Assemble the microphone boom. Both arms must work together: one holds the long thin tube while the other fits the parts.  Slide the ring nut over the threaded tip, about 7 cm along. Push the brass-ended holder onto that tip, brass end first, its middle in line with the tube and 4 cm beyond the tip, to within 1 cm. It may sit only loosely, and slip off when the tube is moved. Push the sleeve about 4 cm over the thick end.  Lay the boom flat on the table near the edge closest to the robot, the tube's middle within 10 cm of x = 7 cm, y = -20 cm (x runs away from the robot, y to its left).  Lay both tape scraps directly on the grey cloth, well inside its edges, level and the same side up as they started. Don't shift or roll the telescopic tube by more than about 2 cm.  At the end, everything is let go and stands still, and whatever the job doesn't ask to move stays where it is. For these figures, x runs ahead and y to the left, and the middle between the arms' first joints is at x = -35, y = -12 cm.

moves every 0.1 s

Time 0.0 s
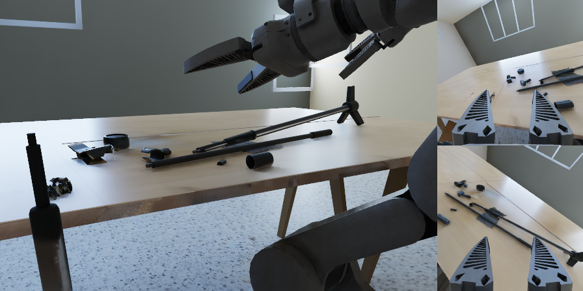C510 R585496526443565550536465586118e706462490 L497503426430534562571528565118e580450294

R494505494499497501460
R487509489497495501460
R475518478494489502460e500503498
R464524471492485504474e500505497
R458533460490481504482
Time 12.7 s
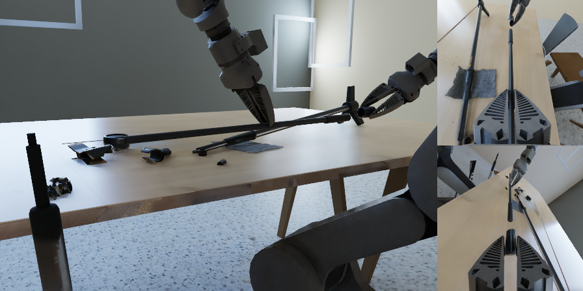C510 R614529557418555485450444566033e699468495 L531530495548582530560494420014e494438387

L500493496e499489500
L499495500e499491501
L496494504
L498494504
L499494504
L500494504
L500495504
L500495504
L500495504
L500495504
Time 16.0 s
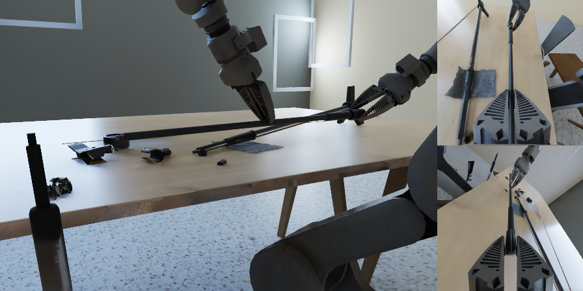C510 R604530549418554485451444566033e703467490 L530528494549582530560493420014e494436387

hold
hold
hold
R498499499
R497499498
R497500496
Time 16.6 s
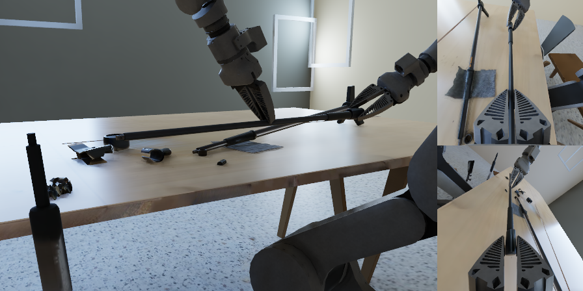C510 R603529549418555485450443566033e703467490 L530528494549582530560493420014e494436387

R497501496
R497501496
R497501497
R498501498
hold
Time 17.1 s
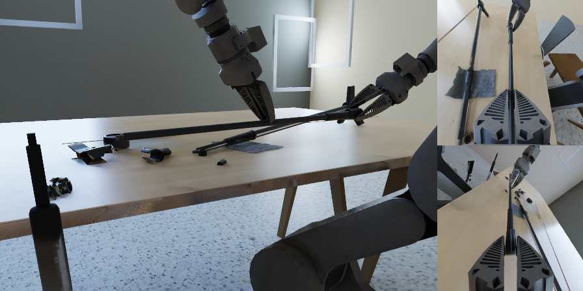C510 R601529548418555485450443566033e704467489 L530528494549582530560493420014e494436387

hold
hold
R496501496
R491500492
R488500489
R487501488
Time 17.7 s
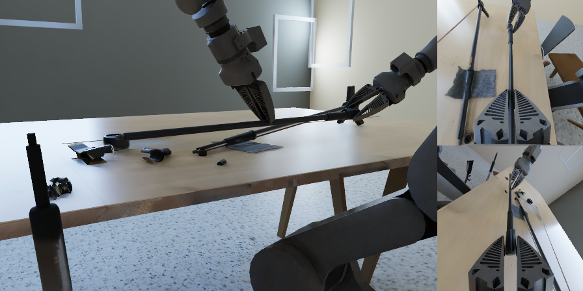C510 R597529545418555485450443566033e705467488 L530528494549582530560493420014e494436387

R488501489
R490501490
R494501494500500500517
R498501498500500500517
R500500498500500501517
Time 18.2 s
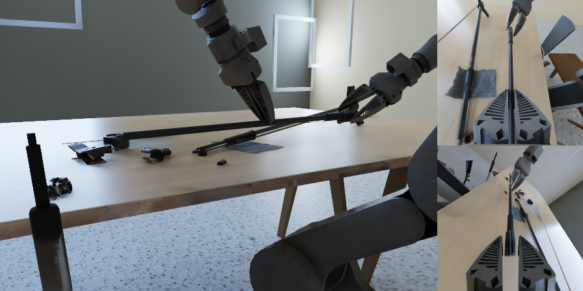C510 R594529542418555485451443566045e706467487 L530528494549582530560493420014e494436387

R500500499500500500505
hold
hold
hold
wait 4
R507494500
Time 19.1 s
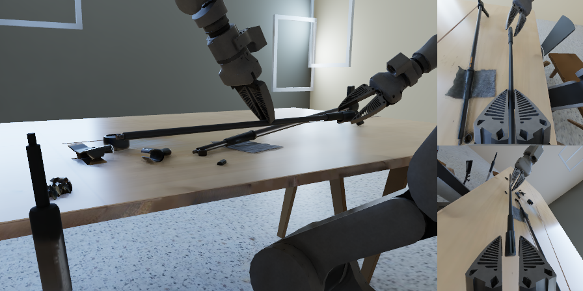C510 R595529542418555485450443566048e706466487 L530528494549582530560493420014e494436387

R514489500
R512484494497500500494
R507482489495499499494
R483488479490496495495
R461494471485495491500
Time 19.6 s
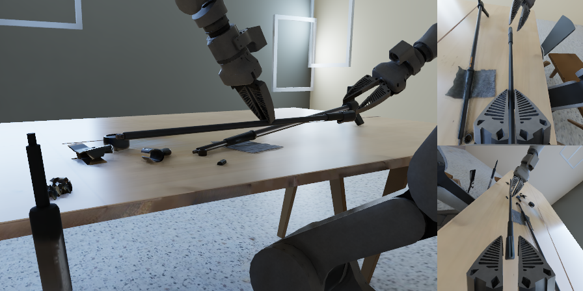C510 R594522537421557478446452569042e706462489 L530528494549582530560493420014e494436387

R445495464483493488500
R441495462482492487500
R439494462486495485500
R439493465492498482500e458492541
R436486465497503482500
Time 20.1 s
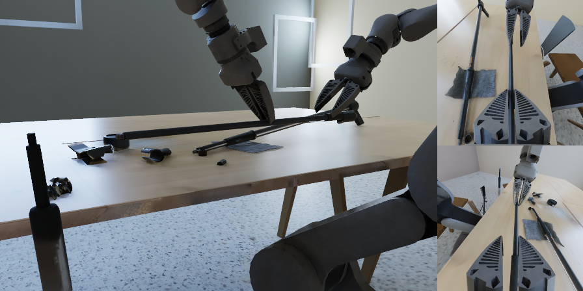C510 R571525519439566457434487574042e692453508 L530528494549582530560493420014e494436387

R425478465500507481500e433544535
R419475462501508479500e413553537
R414476455503508477500e389553540
R414480453504505482500e392545535
R417485453505502488500e400536529
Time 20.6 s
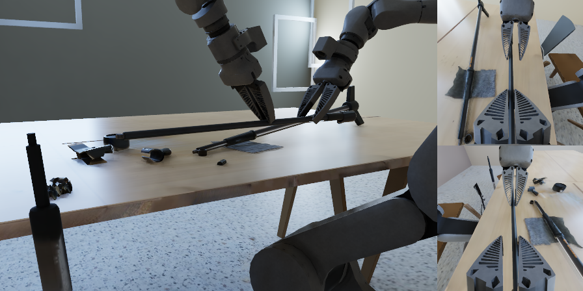C510 R556530510450577459440504580042e677466514 L530528494549582530560493420014e494436387

R430485461505500493500e418522522
R447485475505499498500e443511515
R468486492504499503500
R488501499
R496504497500500500460
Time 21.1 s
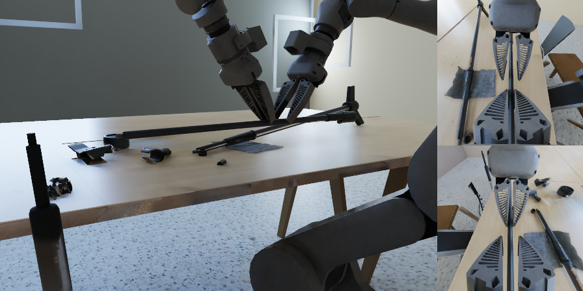C510 R540528501454581463440503580033e658472518 L530528494549582530560493420014e494436387

R498502499500500500460
R498500501500500500477
R499500501500500500486
R499500500500500500486
R499500500500500500486
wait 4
L500501500500500500524
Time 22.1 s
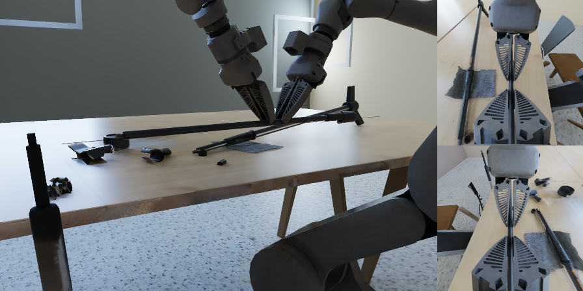C510 R539528501454581463440503580014e657473518 L530528494549582530560493420014e494436387

L500500500500500500524
L500500499500500500521
hold
hold
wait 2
L495494497
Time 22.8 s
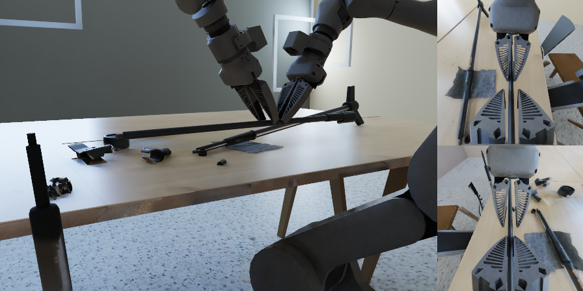C510 R539528501454581463440503580014e657473518 L530528494549582530560493420035e494436387

L491487495
L484479492
L478477490501499501500
L476487494503489505500
L478498496504481508500e498493465
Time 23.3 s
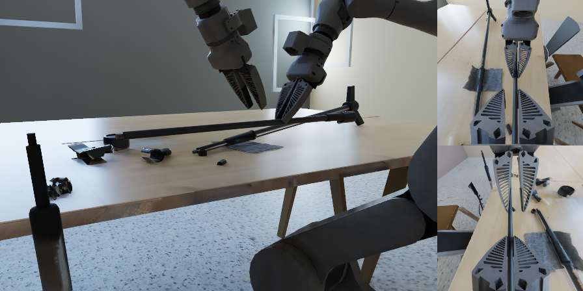C510 R539528501454581463440503580014e658472518 L522519493542582538567500426035e493432379

R506500506501499501490 L476513494504475510500e501503462
R513499512501497501490 L471519495505473511500
R522500517501496500490 L473524493506472510500
R526500520501496500490 L476527491507472508500
R527500522501496500490e525480502 L477530489504468501500
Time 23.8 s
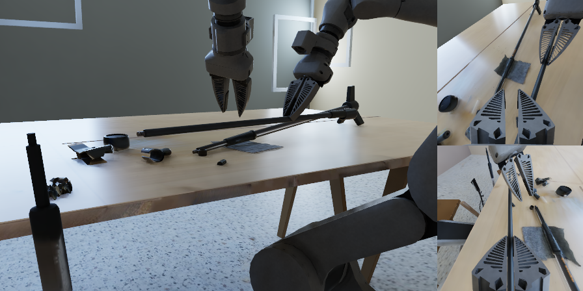C510 R547527509455581463436500577014e665468519 L507523495504579562592521468035e495440364

R528501520500496500490e523481501 L477532489501463494500
R528499521500496500490 L477532491501461489500
R527499520500496500490 L477532492502459487500e514548502
R527500520500496500490 L480530493502463487500e514542501
R527499520500496501490 L483525495503468488500e513535501
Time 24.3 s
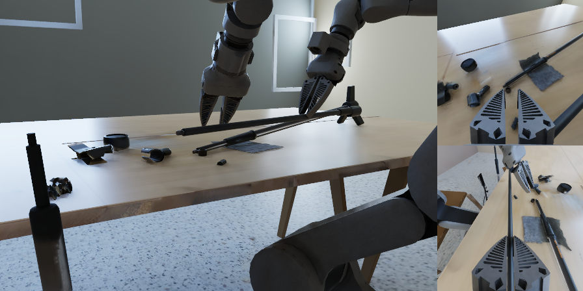C510 R559527520457581461430498572014e674460519 L495532493478577560596507527035e499457363

R527499520500496501490 L492519497503480492500
R527499520500496500490 L497512499502489496500
R521499515500497500490 L500507499501495498500
R515498511500498501490 L501504500
R508498504 L501502499
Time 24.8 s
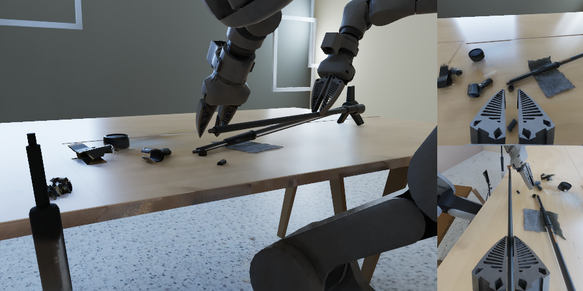C510 R569527528458581459427496568014e678456518 L493536493473576559591501541035e502463362

R504499500e501504498
R501499497e499505498
R503505496 L501502500
R503504497 L501502500
R502502499
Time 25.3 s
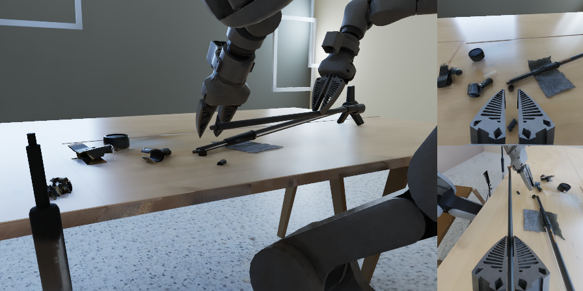C510 R569526528457581459427496568014e678456518 L493536493473576559591501541035e502464363

R502502499
R502502499
R501502498
R501502498
R501501498
R502501499
R502501499
R501501498
R501501498
R502501499 L498506505
R502501498 L496513509
R501501498 L495519515
R501501498 L492521518
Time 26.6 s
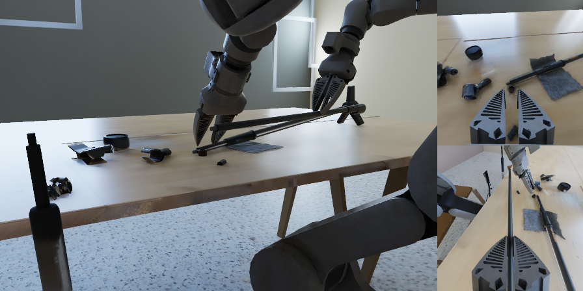C510 R570526528458581459427496568014e678456518 L491543496473577558591501541035e502466365

R501501498 L494516516
R501501498 L496510512
R501501498 L497506509
R501501498 L498505507
R501501498 L499502505500500500465
